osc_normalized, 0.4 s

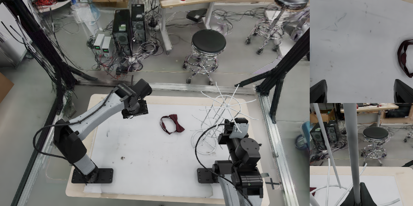R 180 -308 261, 97 1 -25, 0 -100 -1, 2. L 271 89 177, 21 -3 -98, 19 -98 7, 71. Camera -121 -15 962, 49 1 -87, 0 -100 -2

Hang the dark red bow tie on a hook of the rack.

[0.000, 0.000, 0.000, 0.000, 0.000, 0.000, 1.00, 0.004, -0.254, -0.118, -0.024, 0.055, 0.046, -0.42]
